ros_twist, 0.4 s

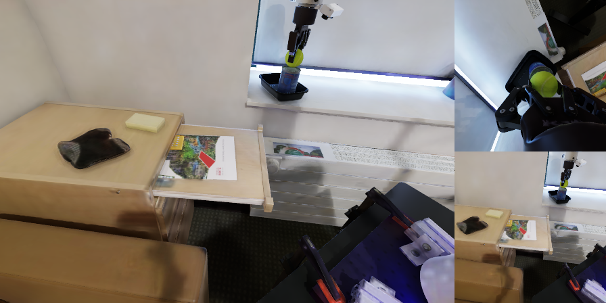R 687 -320 195, -2 0 -100, -34 94 1, 61. Camera 137 358 407, 63 -45 -64, -54 -84 6

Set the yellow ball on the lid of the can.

twist: {linear: {x: -0.001, y: 0.001, z: -0.023}, angular: {x: 0.00, y: 0.00, z: 0.00}}
gripper: {position: 0.020}
